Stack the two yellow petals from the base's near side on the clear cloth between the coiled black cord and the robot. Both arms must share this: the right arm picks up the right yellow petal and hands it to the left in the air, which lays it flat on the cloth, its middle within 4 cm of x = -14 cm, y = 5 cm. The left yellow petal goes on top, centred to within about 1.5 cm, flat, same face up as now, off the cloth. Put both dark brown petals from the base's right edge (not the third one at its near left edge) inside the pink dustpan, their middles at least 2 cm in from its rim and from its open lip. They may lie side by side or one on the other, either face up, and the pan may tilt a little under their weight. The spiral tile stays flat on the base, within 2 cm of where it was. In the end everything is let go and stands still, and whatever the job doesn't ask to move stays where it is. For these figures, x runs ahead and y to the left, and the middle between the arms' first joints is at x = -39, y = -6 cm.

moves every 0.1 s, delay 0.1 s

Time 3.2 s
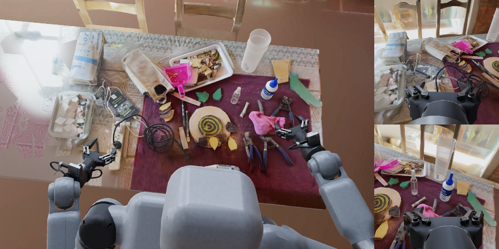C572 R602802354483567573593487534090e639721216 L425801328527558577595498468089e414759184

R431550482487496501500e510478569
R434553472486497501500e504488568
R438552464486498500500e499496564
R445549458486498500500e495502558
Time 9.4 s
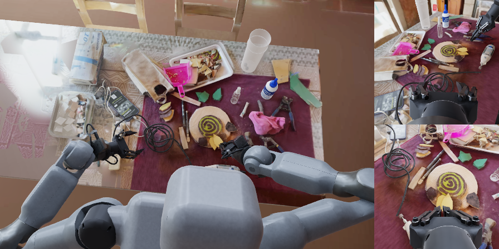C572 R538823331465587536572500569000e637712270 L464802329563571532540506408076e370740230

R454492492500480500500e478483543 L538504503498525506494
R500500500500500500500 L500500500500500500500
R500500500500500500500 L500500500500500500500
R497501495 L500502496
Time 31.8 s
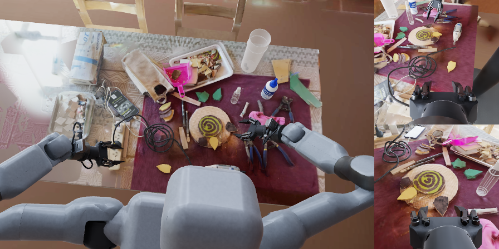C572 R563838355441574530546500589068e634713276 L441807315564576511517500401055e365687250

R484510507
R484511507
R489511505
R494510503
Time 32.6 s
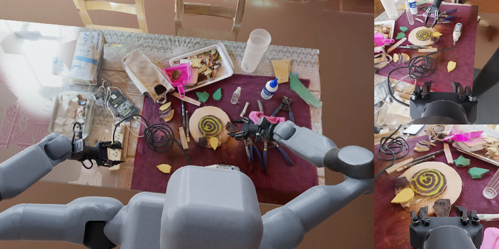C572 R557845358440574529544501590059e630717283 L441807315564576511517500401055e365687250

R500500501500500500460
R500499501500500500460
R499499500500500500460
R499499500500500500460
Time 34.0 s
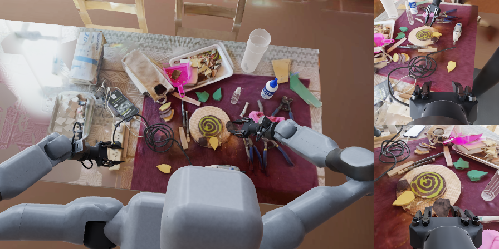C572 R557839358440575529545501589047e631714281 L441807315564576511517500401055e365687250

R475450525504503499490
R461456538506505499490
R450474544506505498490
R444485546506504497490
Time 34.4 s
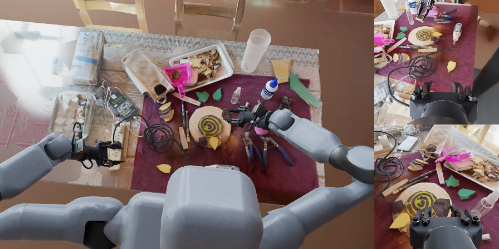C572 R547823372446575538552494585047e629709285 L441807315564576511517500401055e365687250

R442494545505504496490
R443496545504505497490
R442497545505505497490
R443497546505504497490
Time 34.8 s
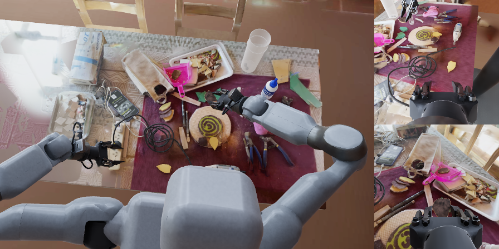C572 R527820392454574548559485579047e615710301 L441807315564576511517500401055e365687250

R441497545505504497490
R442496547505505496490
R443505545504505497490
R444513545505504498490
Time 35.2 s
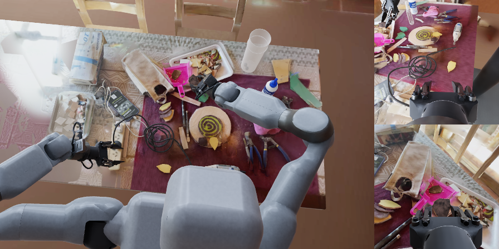C572 R508819412462573557564477573047e596716315 L441807315564576511517500401055e365687250

R459527533503503498490
R470534522
R483532514
R490527509
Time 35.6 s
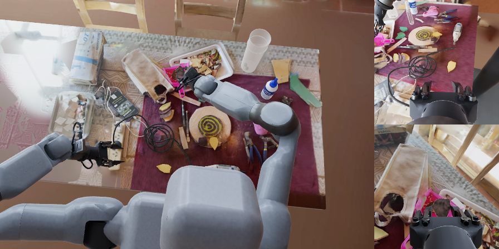C572 R496829424464572560566474571047e579725321 L441807315564576511517500401055e365687250

R494521505e488521499
R496517503e492519498
R497512502
R497509501
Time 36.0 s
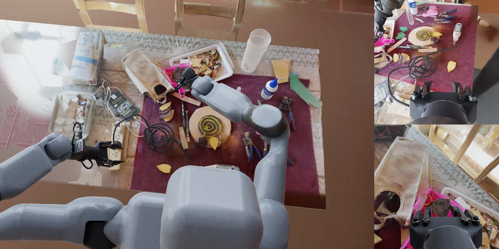C572 R495835425465572560566474571047e574731321 L441807315564576511517500401055e365687250

R497504501
R498502500
hold
hold
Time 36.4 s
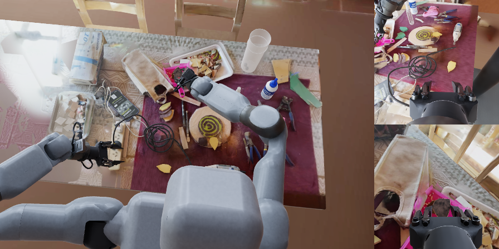C572 R495836426465572560566474571047e573732321 L441807315564576511517500401055e365687250

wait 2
R499501499500501500514
R500501500500501500514
R499501499500500500513
R499501499500500500505
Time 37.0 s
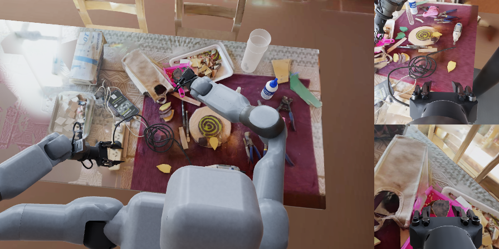C572 R495836426465572560566474570059e573733321 L441807315564576511517500401055e365687250

hold
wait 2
R502491497
R503483494
R509466489
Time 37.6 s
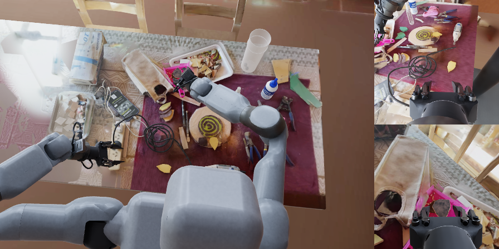C572 R494834424465572559566474570060e576730321 L441807315564576511517500401055e365687250

R514455485
R522459469498504501500
R529468456496507502500
R532486444494509502500
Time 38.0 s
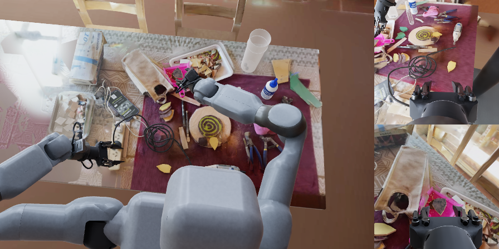C572 R501821411467574559570477568060e590722317 L441807315564576511517500401055e365687250

R535496443494510502500
R533502439494510502500
R534504439494510503500
R532505438493510503500
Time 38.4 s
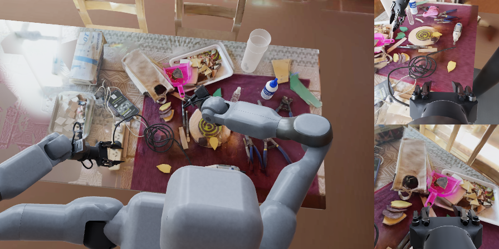C572 R513820388474577558580484558060e606721308 L441807315564576511517500401055e365687250

R534505439493510503500e534496475
R532504439493510503500e532495474
R535504439493510502500
R534503440494510502495
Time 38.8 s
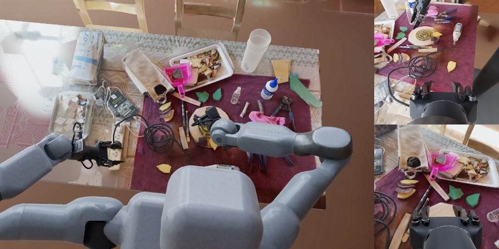C572 R524822364479581554588492547060e618721298 L441807315564576511517500401055e365687250

R534506438493511502495
R532512440493510502500
R530516443493509502500
R523526459495507501500
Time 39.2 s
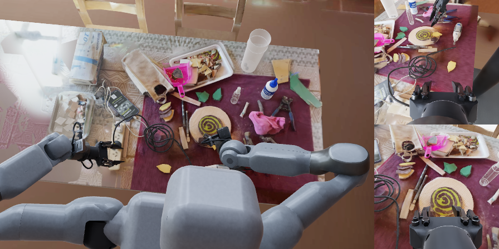C572 R536825341483585550594498535056e627722287 L441807315564576511517500401055e365687250

R515533473497505500500
R509530486498502500500
R505524493
R503512499
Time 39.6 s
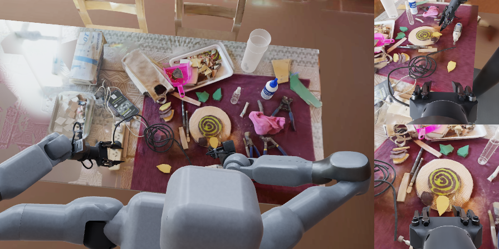C572 R539835334484586548595500531056e629726283 L441807315564576511517500401055e365687250

R501505499
hold
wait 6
R500506506
R500511512499498499500
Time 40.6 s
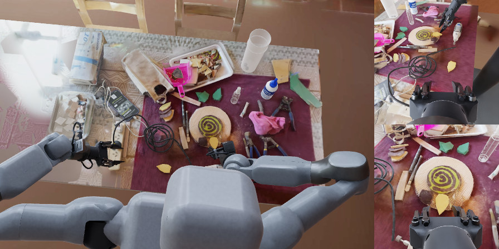C572 R539837335484586548595500531056e628727284 L441807315564576511517500401055e365687250

R500514515
R499513517500498500500
R499512511
R500511505
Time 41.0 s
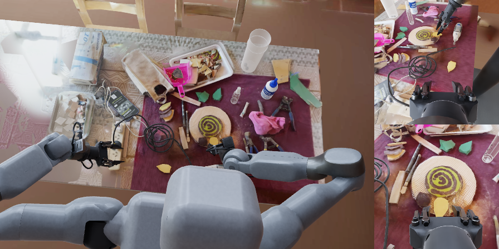C572 R539843340483587547594500534056e627728286 L441807315564576511517500401055e365687250

R499509501
R499507500
R500504500500500500460
R500501499500500500460
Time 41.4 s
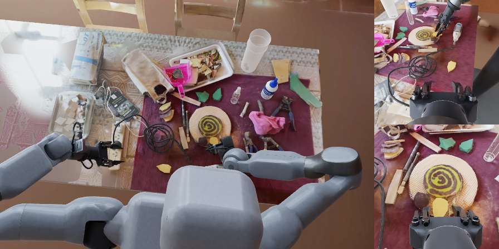C572 R539845340483587547594500534046e626729287 L441807315564576511517500401055e365687250

R500500499500500500460
R500500499500500499463
R500500499500500499463
R499500499500500500463
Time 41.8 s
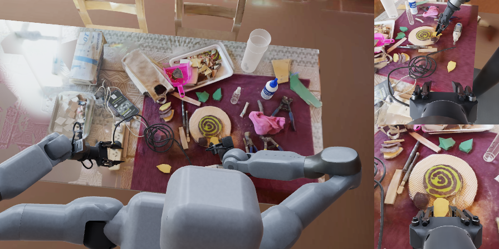C572 R539845340484587547594499534038e625730287 L441807315564576511517500401055e365687250

hold
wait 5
R500492500
R500483500
R494465500501496500490
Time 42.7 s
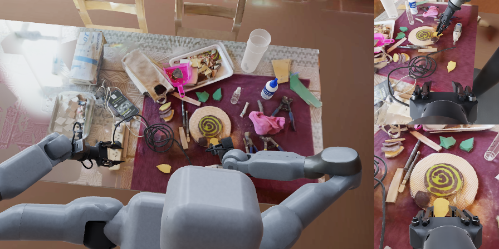C572 R539843339484587546594500534038e626728287 L441807315564576511517500401055e365687250

R488453498501493500490
R469458490501484501490
R455469482502477501490
R448484476502473501490
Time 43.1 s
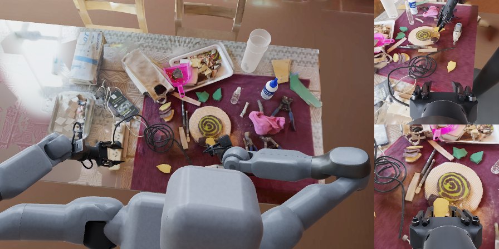C572 R528829334474587542585500553038e626723288 L441807315564576511517500401055e365687250

R446493472501472501490
R446498472500472500490
R445498472500472500490
R446498474501472500490e459486540
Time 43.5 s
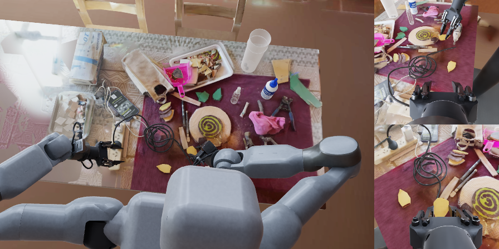C572 R506828322459587528558501581038e618720298 L441807315564576511517500401055e365687250

R447498474501472500490e453480541
R449505476502472500490
R451513478502473500490
R466524484501481499490e451499527
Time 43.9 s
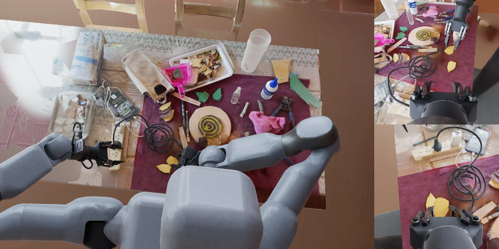C572 R485830311451586511523501597038e602718311 L441807315564576511517500401055e365687250

R478530490501489499490e458504520
R490529496501494499490
R495524498501497499490
R499518500
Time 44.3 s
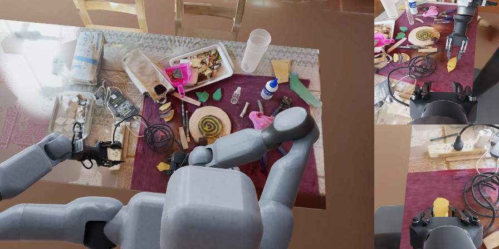C572 R480840308450587506513500599038e591720318 L441807315564576511517500401055e365687250

R499513501
R499509503
R499507503
R499504503
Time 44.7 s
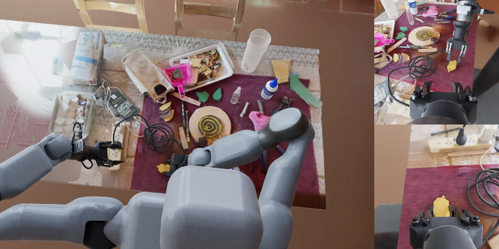C572 R479844308451587506512500599038e589723318 L441807315564576511517500401055e365687250

R500502503
R499500503
R499500503
R499500503
R500500503
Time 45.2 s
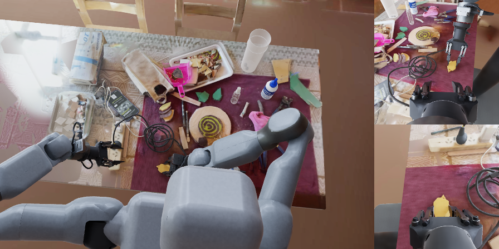C572 R479845308451587506512500599038e589723318 L441807315564576511517500401055e365687250

hold
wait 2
R500500501500500500514
R500500501500500500514
R500500501500500500513
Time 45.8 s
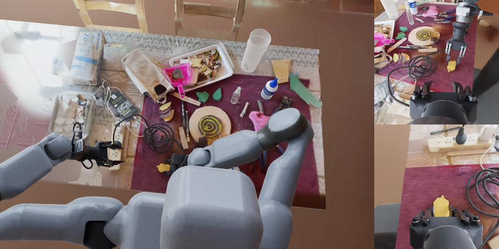C572 R479845309451587506513500599047e589723318 L441807315564576511517500401055e365687250

R500500500500500500505
hold
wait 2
R502491500
R504482499
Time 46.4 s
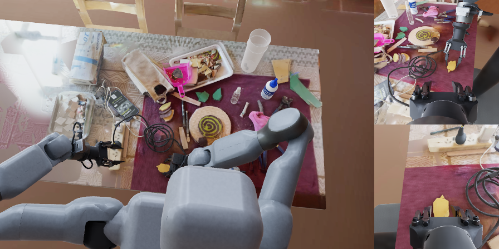C572 R480844309451587506512500599051e590721318 L441807315564576511517500401055e365687250

R509463499
R513450500
R518441501
R523439501e530441481
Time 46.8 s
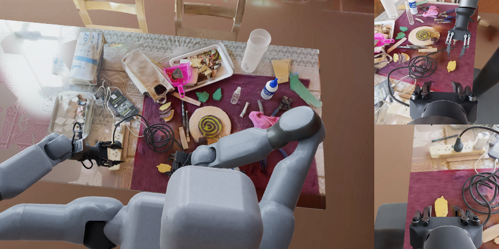C572 R485828307451587505512501599051e597709314 L441807315564576511517500401055e365687250

R523446501e526443478
R523455502
R518470501
R513479501e510472485
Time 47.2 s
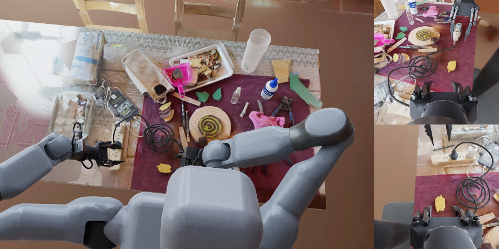C572 R493810307451587506512500599051e605693307 L441807315564576511517500401055e365687250

R507490500e502481493
R503496500
R500500498
R500500497
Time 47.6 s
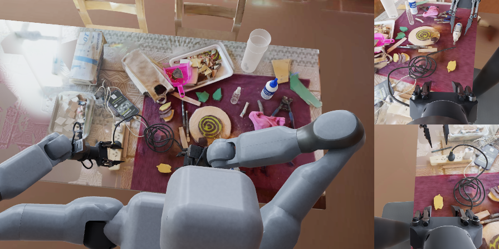C572 R494808307451587507513500599051e607688304 L441807315564576511517500401055e365687250

R500500498
R500500498
hold
hold
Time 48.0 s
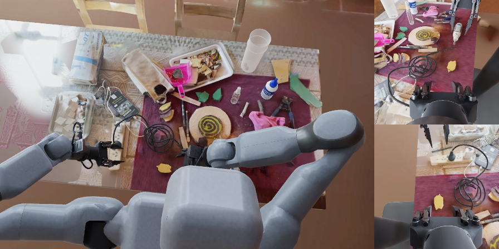C572 R494808307451587506513500599051e607688305 L441807315564576511517500401055e365687250

hold
hold
hold
hold
